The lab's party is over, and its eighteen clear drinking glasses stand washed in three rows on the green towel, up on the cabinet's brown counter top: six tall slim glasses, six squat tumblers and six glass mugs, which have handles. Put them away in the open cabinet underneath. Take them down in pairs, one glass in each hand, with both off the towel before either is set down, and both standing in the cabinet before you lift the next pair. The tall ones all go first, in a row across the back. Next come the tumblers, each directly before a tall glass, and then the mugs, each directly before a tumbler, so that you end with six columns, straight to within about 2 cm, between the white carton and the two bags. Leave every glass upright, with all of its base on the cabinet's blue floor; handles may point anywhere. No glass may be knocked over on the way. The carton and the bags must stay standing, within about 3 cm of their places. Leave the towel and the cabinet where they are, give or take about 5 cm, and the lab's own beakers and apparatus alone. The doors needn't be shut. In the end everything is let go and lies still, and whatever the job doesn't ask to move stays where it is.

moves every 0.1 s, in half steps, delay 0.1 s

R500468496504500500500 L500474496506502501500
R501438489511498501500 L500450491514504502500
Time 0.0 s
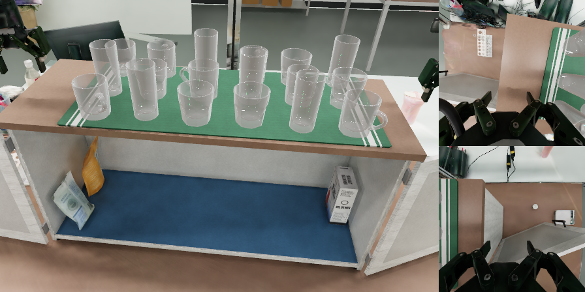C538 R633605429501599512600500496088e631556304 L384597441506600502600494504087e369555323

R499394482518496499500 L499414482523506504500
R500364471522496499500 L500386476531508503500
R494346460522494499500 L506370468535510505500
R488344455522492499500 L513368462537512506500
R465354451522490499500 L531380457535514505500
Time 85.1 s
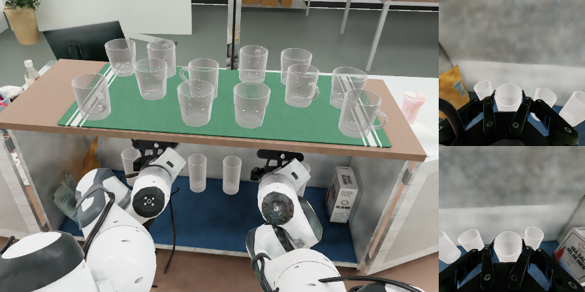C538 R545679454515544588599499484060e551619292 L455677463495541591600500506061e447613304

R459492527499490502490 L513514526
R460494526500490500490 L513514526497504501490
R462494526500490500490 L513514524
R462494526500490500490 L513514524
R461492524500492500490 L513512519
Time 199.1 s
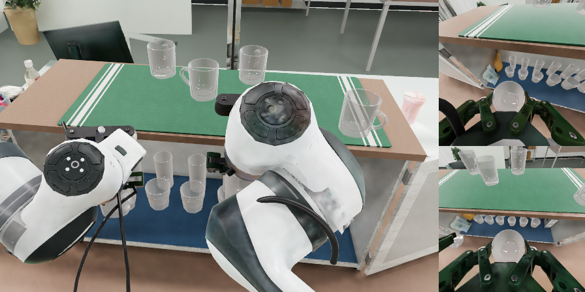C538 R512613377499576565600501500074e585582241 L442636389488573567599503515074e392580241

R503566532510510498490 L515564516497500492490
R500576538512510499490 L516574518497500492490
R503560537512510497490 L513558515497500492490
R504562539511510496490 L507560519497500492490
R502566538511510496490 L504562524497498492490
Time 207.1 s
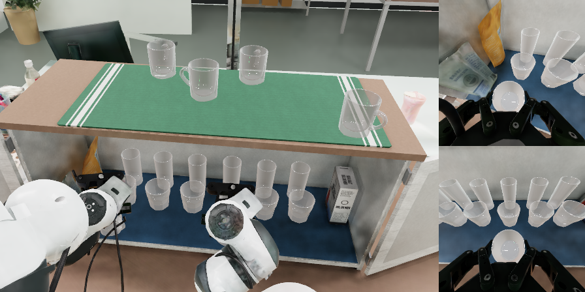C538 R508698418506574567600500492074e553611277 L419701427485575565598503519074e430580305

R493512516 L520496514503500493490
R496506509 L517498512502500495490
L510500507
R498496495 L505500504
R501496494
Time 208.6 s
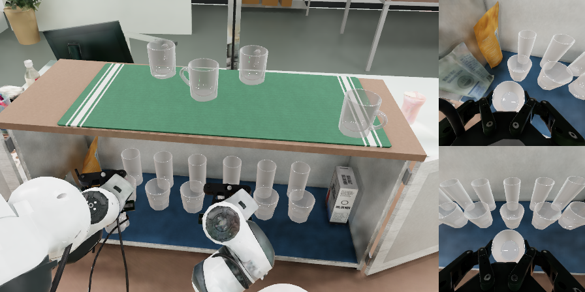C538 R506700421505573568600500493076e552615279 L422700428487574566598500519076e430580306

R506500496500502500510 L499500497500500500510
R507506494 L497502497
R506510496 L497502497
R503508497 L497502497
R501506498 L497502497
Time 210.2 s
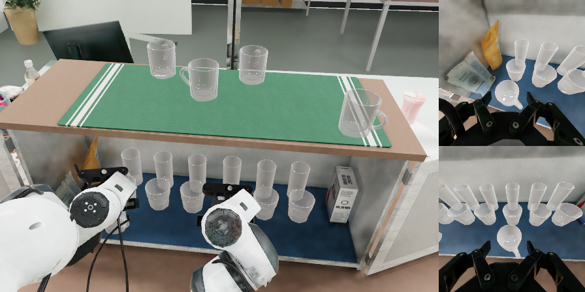C538 R506691412504572569600500494088e554610269 L425690423487572568598502517087e427577292

R571424403 L577438408491512496500
R577422408501504498500 L585436409491514496500
R578416417 L587432410492516498500
R576410425503502497500 L588428413492518498500
R573402437 L583418419493520501500
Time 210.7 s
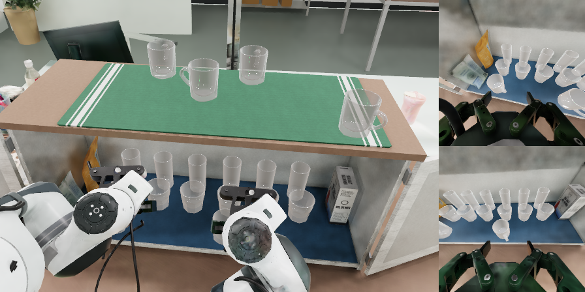C538 R517675393504572569600502492088e566600248 L443674406495573569600499508087e414573269

R571396447504498495500 L580406427494520504500
R566388457504498495500 L572390438496522505500
R561384467503496493500 L567380445498522505500
R557380480503494493500 L557372453498524505500
R553378489503494493500 L549368461495524506500
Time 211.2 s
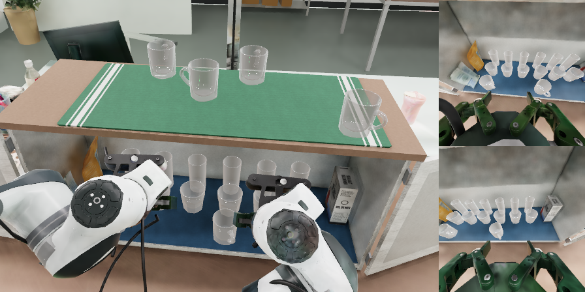C538 R529655384504570571600502492088e580593235 L459654394505573568600497495087e399571256

R550374496505492494500 L536364468495524506500
R548372500505492494500 L529362476495524506500
R546372501505492494500 L521362483495524506500
R546370501505494494500 L517364486494526508500
R544368500507494494500 L517364488492526507500
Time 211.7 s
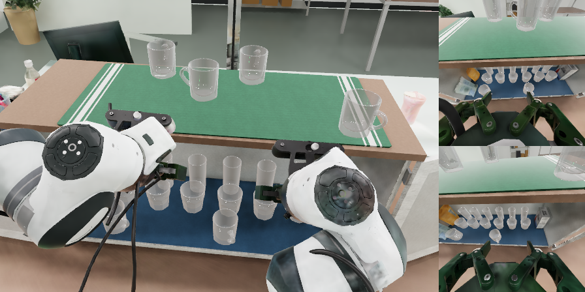C538 R538633382502570572600503495088e589589230 L467625390515572568598497482087e387570251

R544364500508494493500 L516366490491526509500
R540360499508494493500 L518366495493528510500
R539356500510494492500 L522368501493530510500
R539352500510494492500 L527376523491538509500
R542352499510494492500 L532384545491544509500
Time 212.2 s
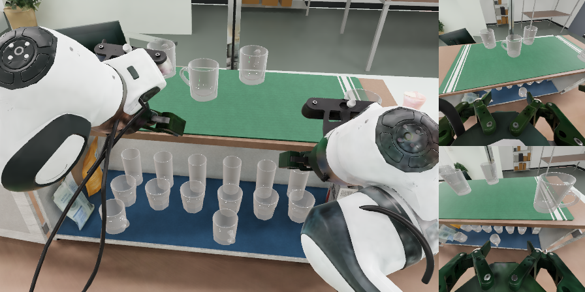C538 R546611383498569572600504499088e596585228 L469595389524570567595498469087e381567253

R549352503510496492500 L537410583488552508500
R555354505510496492500 L545436613485558509500
R556372512510496492500 L547474623485556509500
R554392516509496491500 L548502621486552507500
R553406520509496491500 L550516613487548505500
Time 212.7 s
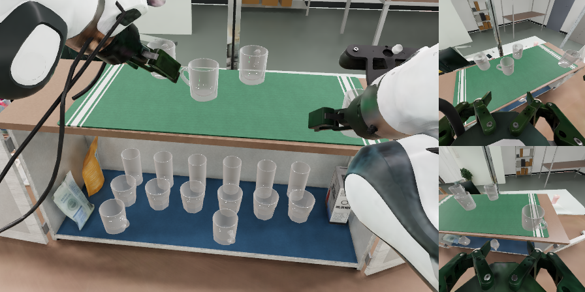C538 R556590384496567574600504502088e600582229 L471574403538571560584501446087e378558269

R536430517506496492500 L546516578489538504500
R541438525506496492500 L545514575493536501500
R545444532504496491500 L541514574493536501500
R550446536506496492500 L538516577496536500500
R545448536505496494500 L536518571494534499500
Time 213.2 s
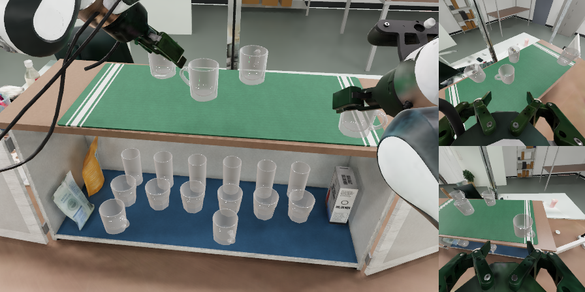C538 R565582387495566575600503504088e601580230 L474575420545573551573502432087e377553289

R539454535506498492500 L537520563492532498500
R533458535508498493500 L538520551490530498500
R525460531508498493500 L536518541491528496500
R523460531510498493500 L532518530491524496500
R521460527510498492500 L529518524490522498500
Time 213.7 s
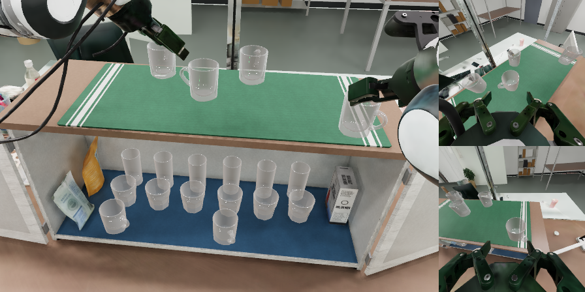C538 R571581390493567574600504506088e603577233 L475576430549573547566503425087e378552301

R520460524510498492500 L527518519492522498500
R520462523510500492500 L527516517492522498500
R520462523510500492500 L527518519492520498500
R523464522510500492500 L525518518490520498500
R519464520510500492500 L525518513491518496500
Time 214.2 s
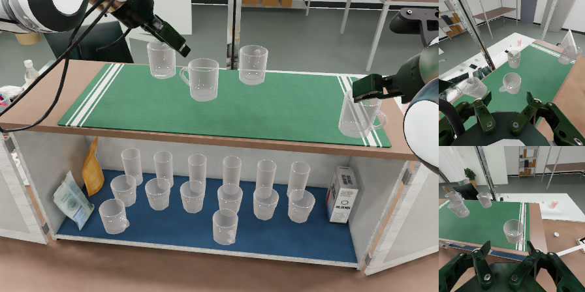C538 R573581393492567574600504507088e604575234 L477576435551574544562504421087e378552306

R517464516510500492500 L522518510491516496500
R513466515510502492500 L523518504493516497500
R511466514510502492500 L522518501493514497500
R511466514510502492500 L521518498493514497500
R511466514510502492500 L521518498493514497500
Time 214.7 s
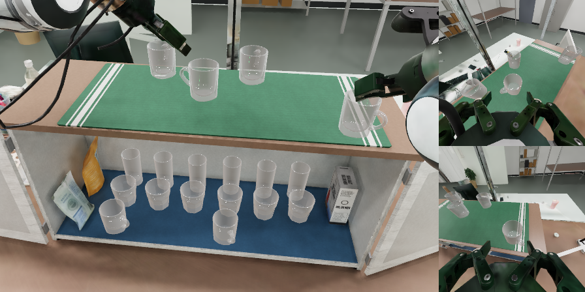C538 R574581393492567574600504508088e604574235 L477576436552574543561503421087e378553308

R508470510507502494500 L517516501492512498500
R506476507 L512510503496508500500
R505482504 L508504502
R503490503 L504498500
L502498496
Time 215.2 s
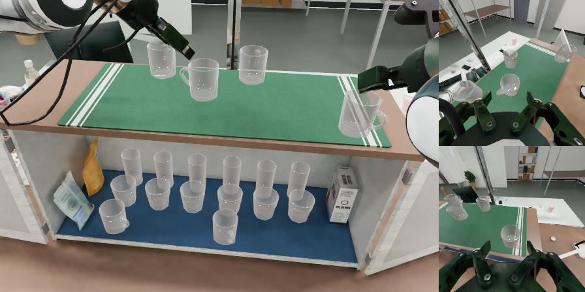C538 R575577395494564577600500507088e604574235 L479578437555575537556500417087e379553312

L497498497
R498504499 L497498497
R498504499 L495500498
R497504497 L495500498
R497502497 L495500498
R497502497 L495500498
R497502497 L495500498
R499502497 L495500498
L495500498
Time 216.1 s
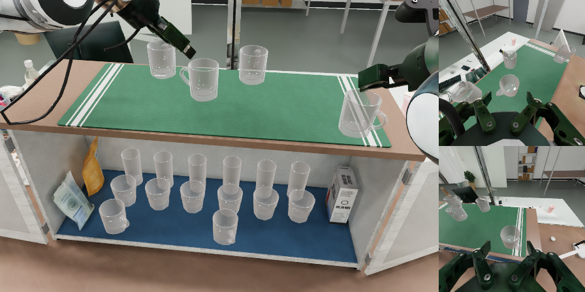C538 R576576395495564577600500507088e604574235 L480578436556575537556500417087e379553312

L495502498
L496502498
L496504500
L496504500
L496504500
R498518514 L508520510
R497534531498500499500 L522536519
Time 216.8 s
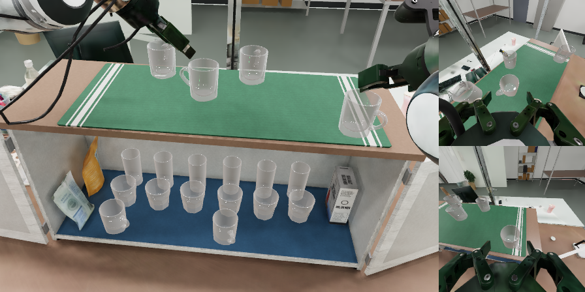C538 R576576395495564576600500507088e604574236 L480578436555575537556500417087e379553312

R495554548496500500500 L539552531
R496560562 L552558541
R501548555 L552546541
R501542551 L553540542
R501536542 L551532539
